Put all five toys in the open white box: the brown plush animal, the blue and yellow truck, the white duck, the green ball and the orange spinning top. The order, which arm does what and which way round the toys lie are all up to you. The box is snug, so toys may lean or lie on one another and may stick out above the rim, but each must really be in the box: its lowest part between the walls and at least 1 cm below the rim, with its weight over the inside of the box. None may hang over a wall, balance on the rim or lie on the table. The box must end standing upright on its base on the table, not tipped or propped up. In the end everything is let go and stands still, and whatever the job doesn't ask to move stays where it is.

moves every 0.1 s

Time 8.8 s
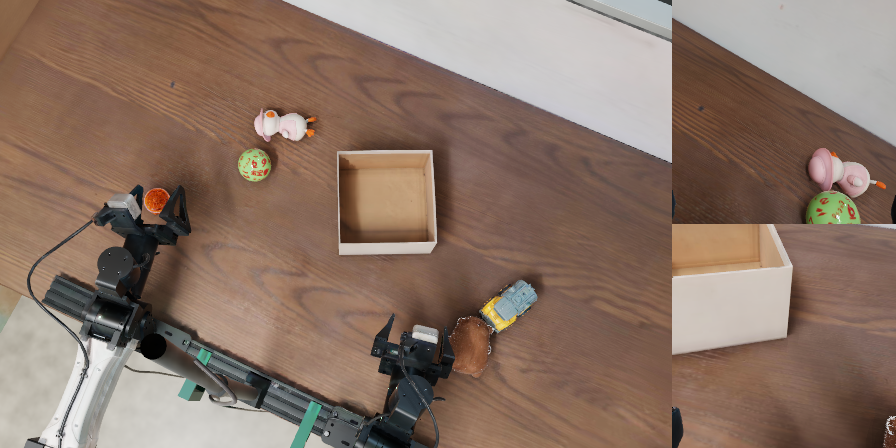C577 R533826287525539589597497474091 L419814345521512597589456486091

L498500500496501504495
L496501500492501508495
L492497500485505516500
L491486500482509522500
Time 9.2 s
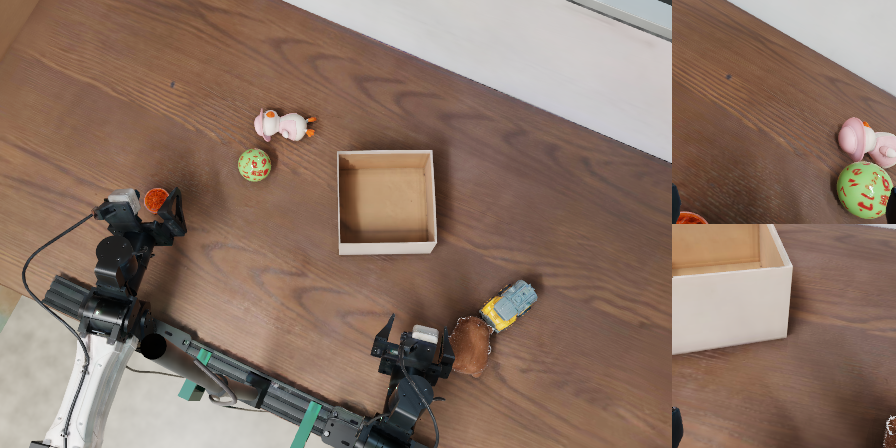C577 R533826287525539589597497474091 L415819344517532593593464495087

L491482501478515526500
L495483501476522528500
L494483503475527528500
L494483504476531527500
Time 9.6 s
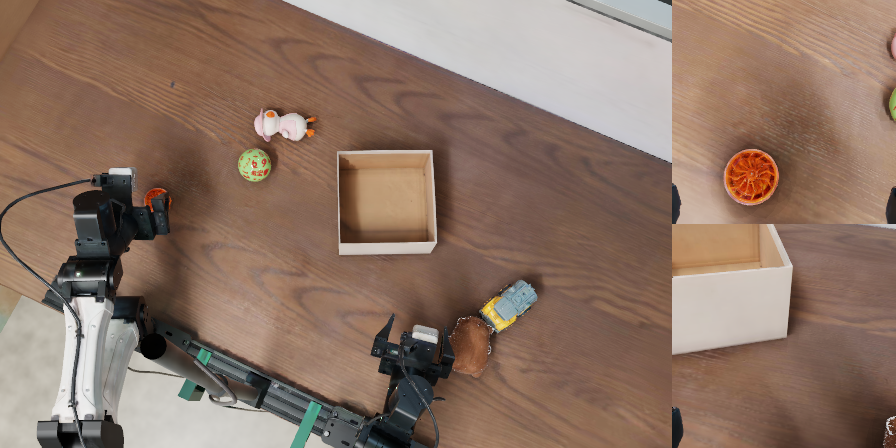C577 R533826287525539589597497474091 L410820342516571569599486491087

L492483506477533525500
L489483507478534523500
L489491510481532518500
L489502512483530515500
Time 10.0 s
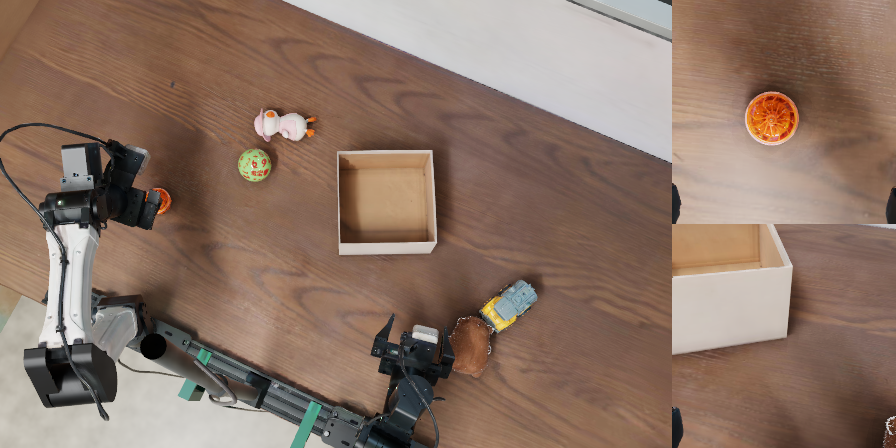C577 R533826287525539589597497474091 L407820342517593533593496463087

L492524514487525512500
L494543516489522510500
L498544514493515507500
L501541506495510505500
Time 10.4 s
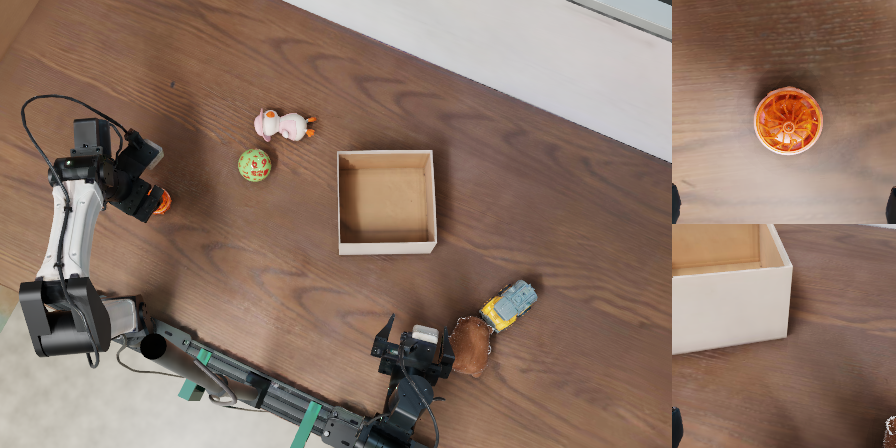C577 R533826287525539589597497474091 L405833347515597518585497447087

L502523501498506503500
L502510500499504502500
L501503500
L501502501
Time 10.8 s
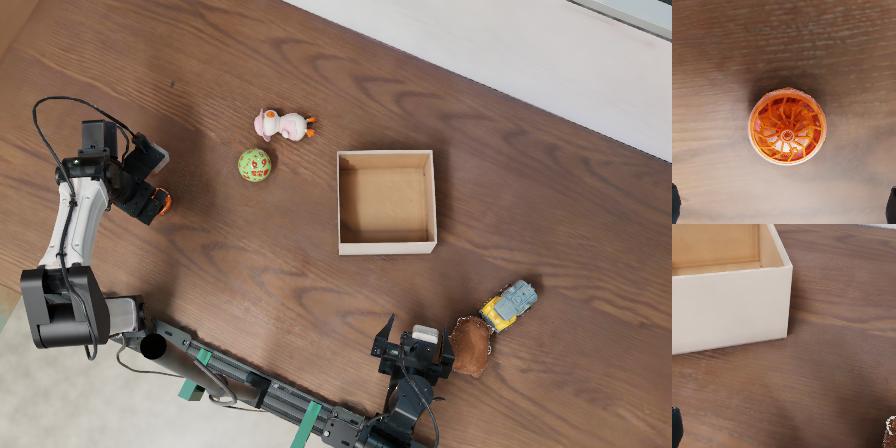C577 R533826287525539589597497474091 L406836347514598516583497445087

hold
hold
hold
hold
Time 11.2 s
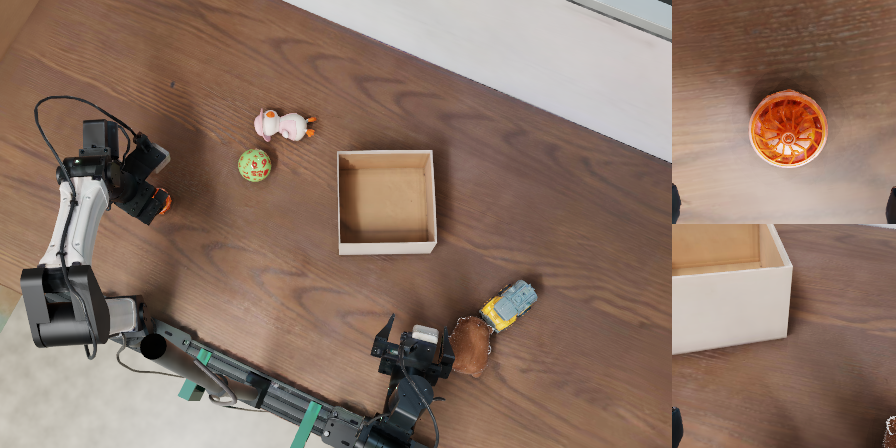C577 R533826287525539589597497474091 L406836348513598516582498443087

hold
hold
hold
L501503499499504501500
L501505499498509501500
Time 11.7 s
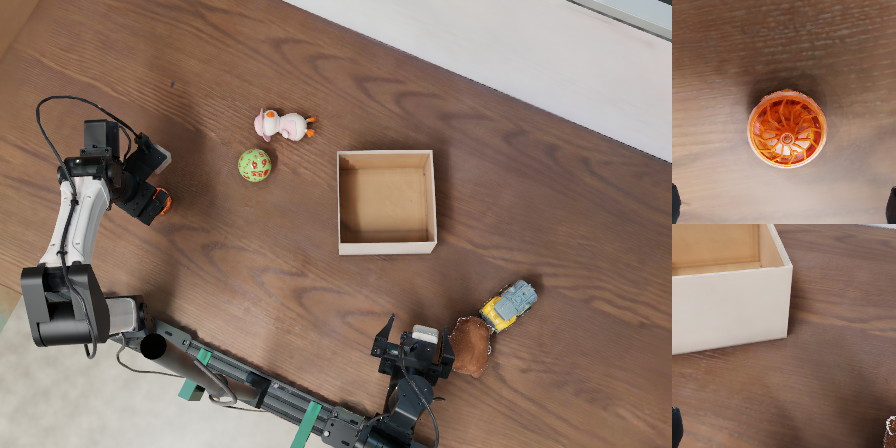C577 R533826287525539589597497474091 L406837347513598515581498441087

L503519501498509501500
L504531503499507501500
L505535501499504501500
L505533499
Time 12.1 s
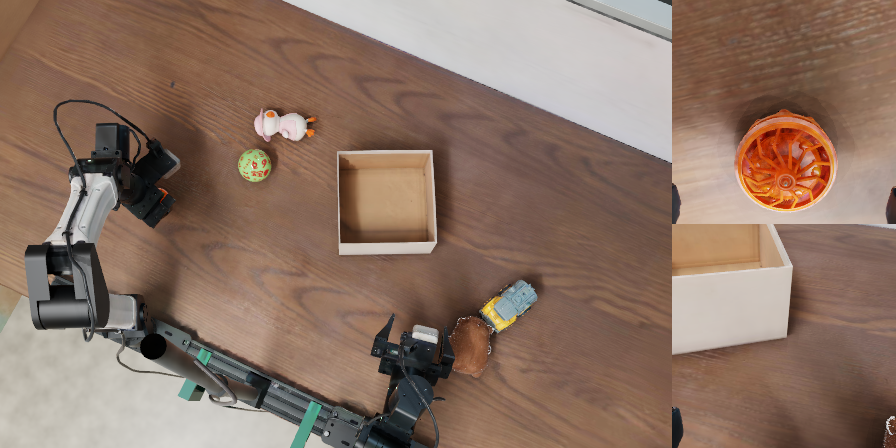C577 R533826287525539589597497474091 L407847349513598514576499435087

L503524500
L502518500
L501510500
L501504500
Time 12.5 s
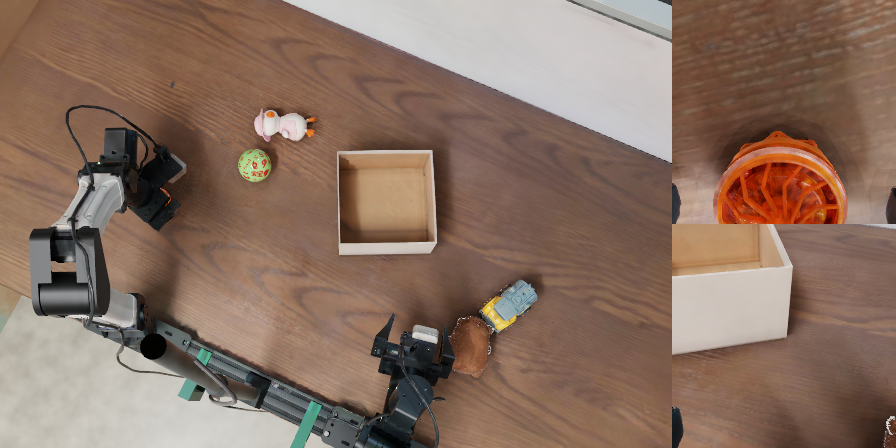C577 R533826287525539589597497474091 L408853349513598513575499434087

L500501500499498500494
L500500500500498499494
L500500500500498499488
L500500500500498499488
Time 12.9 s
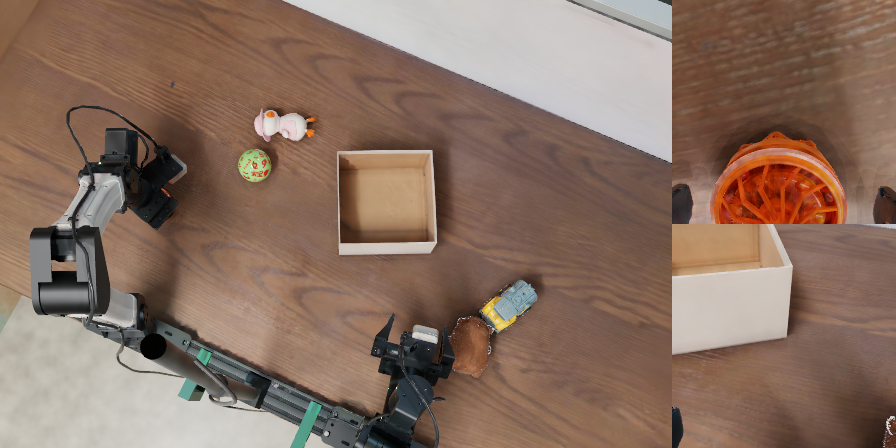C577 R533826287525539589597497474091 L408853349513598513575499434074

L500499500500498499488
L500499500500499499488
L500499500500499500488
L500499500500500500488
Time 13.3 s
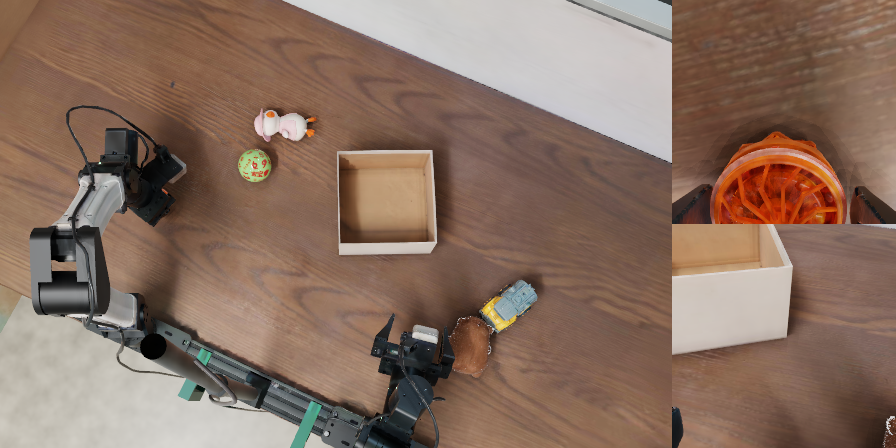C577 R533826287525539589597497474091 L408853349513598513576499435055

L500499501500500500488
L500499501500500500488
L500499501500500500488
L500499501500500500494
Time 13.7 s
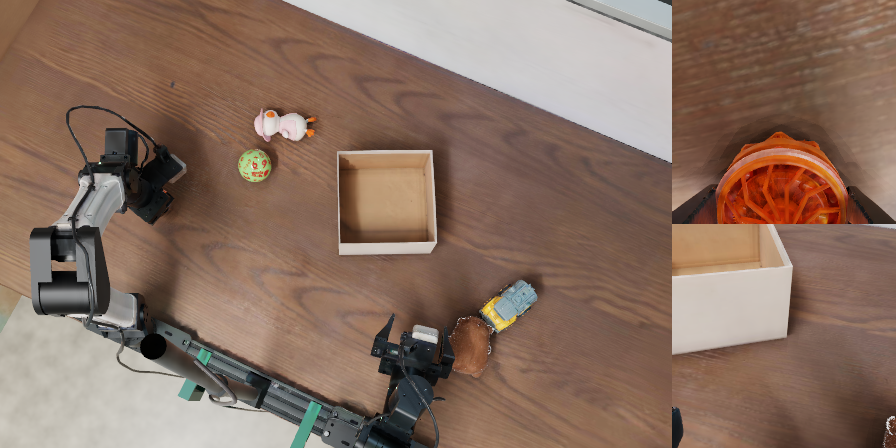C577 R533826287525539589597497474091 L408853349513598513576499435051

L503489501500500500494
L507479501500501499494
L517454504502502499504
L526432512506503499500
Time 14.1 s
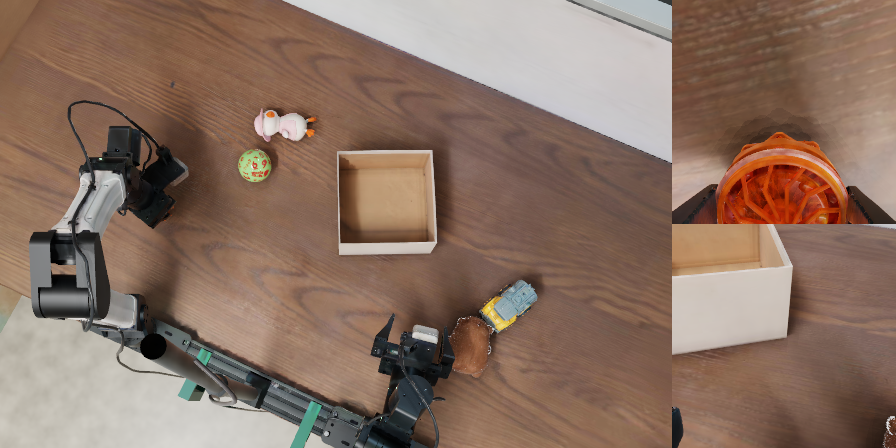C577 R533826287525539589597497474091 L410850345513599506576494435051

L537418517510504498500
L543418515510504498500
L550435511508504497500
L554450509507504497500
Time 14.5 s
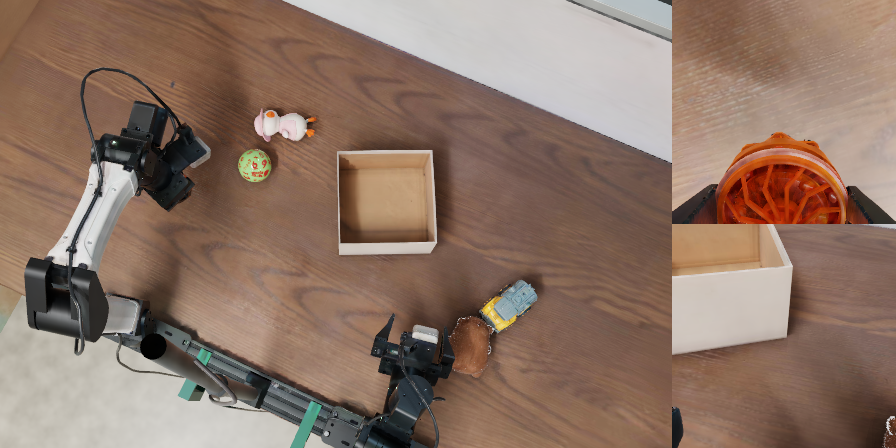C577 R533826287525539589597497474091 L426824349516598511569497428051

L565471505505504497500
L575485504503505497500
L581495502502505497500
L583496505503505497500
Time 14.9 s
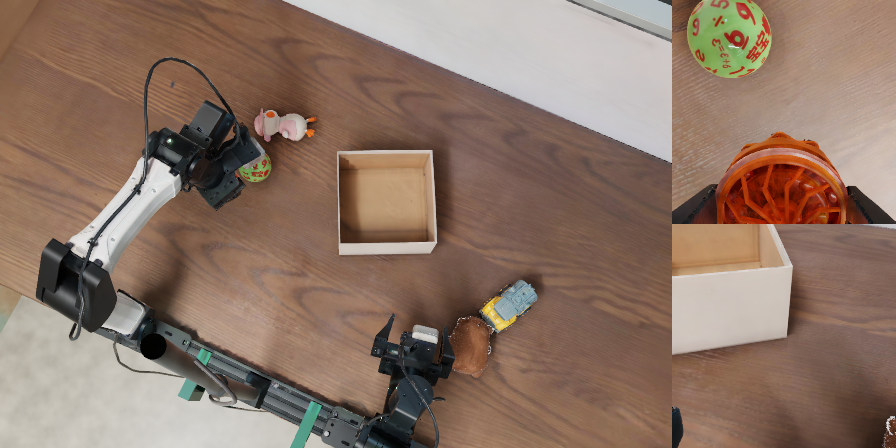C577 R533826287525539589597497474091 L452821348520597510560496420051

L585494505504504496500
L586493506505505496500
L586494505505505496500
L586494506505506496500
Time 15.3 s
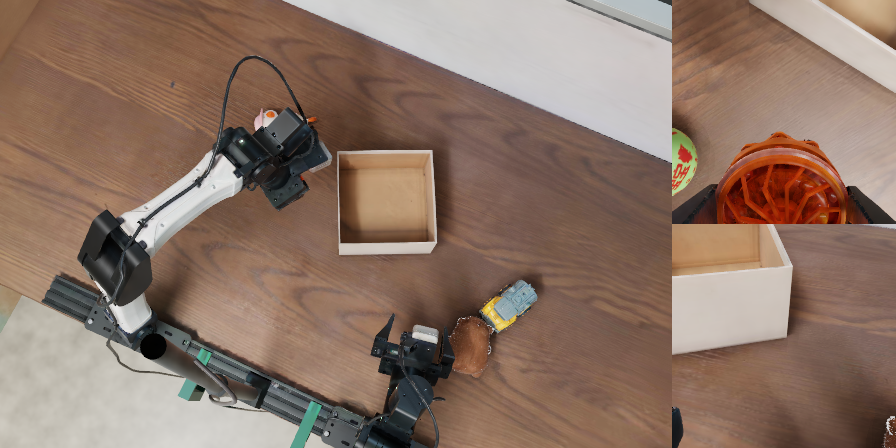C577 R533826287525539589597497474091 L481820348525596509551495414051

L587494505505506496500
L587495504505507496500
L578498503505507497500
L571500503505506497500
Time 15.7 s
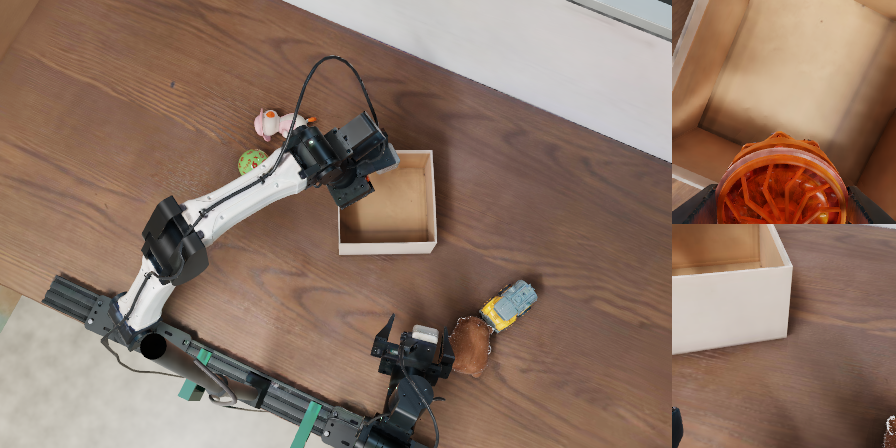C577 R533826287525539589597497474091 L507820348530595509543496410051

L561518506505505498500
L556534508505504498500
L547554509504503499500
L542563510503502499500
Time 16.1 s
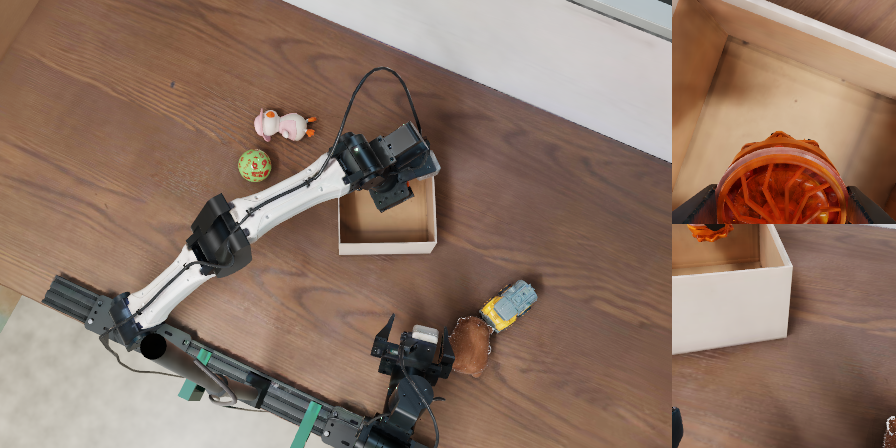C577 R533826287525539589597497474091 L527834350533594510537497407051

L529555508
L521542507
L516524506503500499500
L514514506504500498500
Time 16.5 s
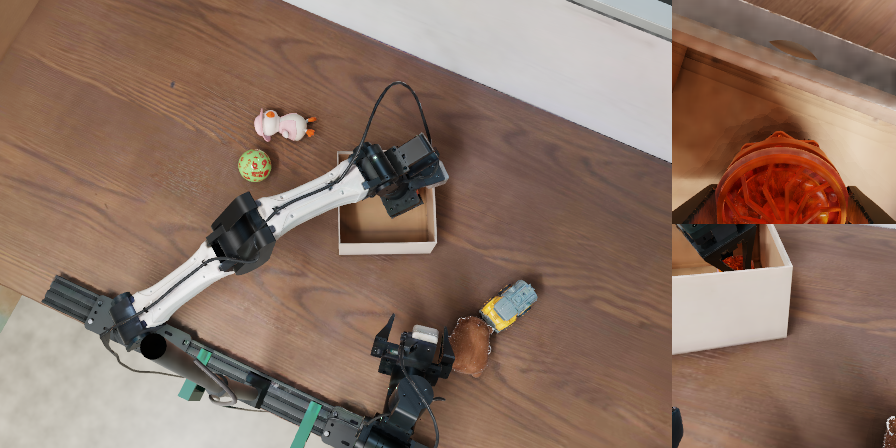C577 R533826287525539589597497474091 L532850352531595509537497407051

L511505504504500498500
L508502502503500499500
L506501501
L506501501
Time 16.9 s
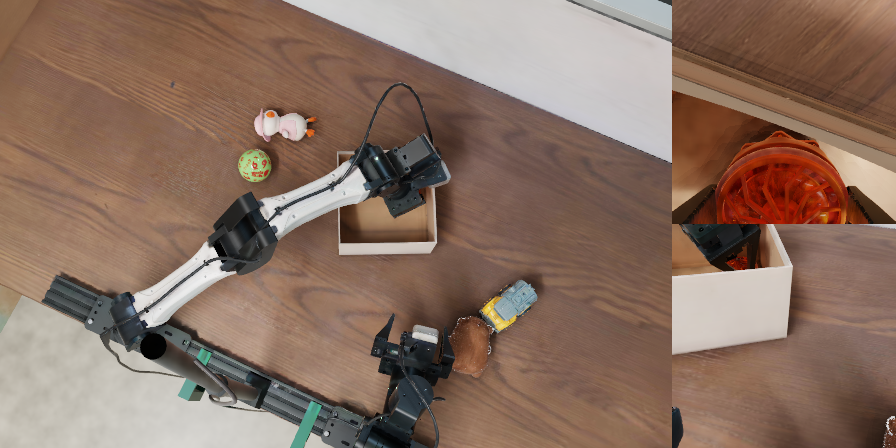C577 R533826287525539589597497474091 L533851352532594510537497407051

L505501501
L505501501
L505501501
L504500501
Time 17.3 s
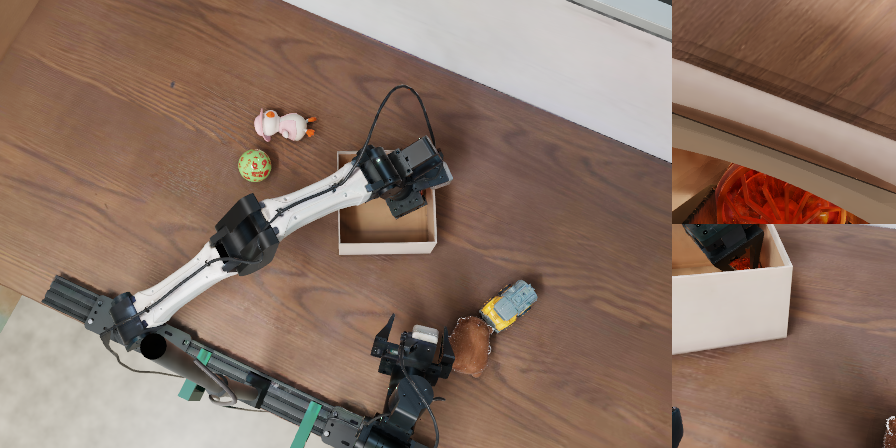C577 R533826287525539589597497474091 L534851352532594511537499407051

L502499502
hold
hold
hold
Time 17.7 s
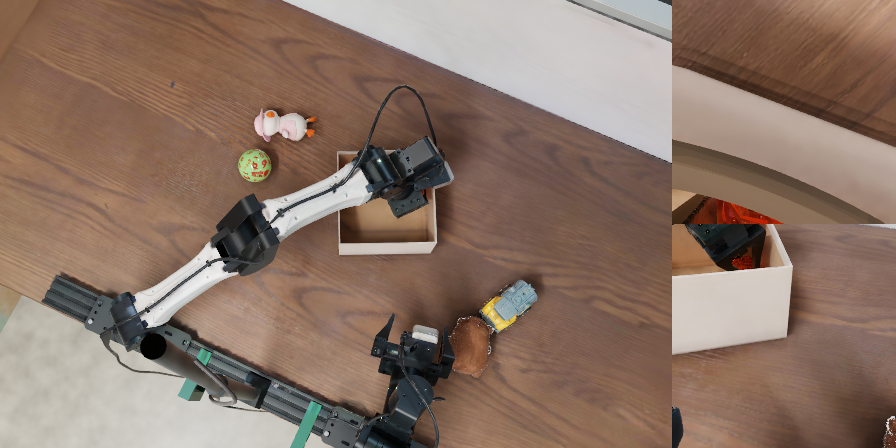C577 R533826287525539589597497474091 L535851353532594512537499407051

hold
L499501500500500500514
L499501500500500500512
L496490499500500499507
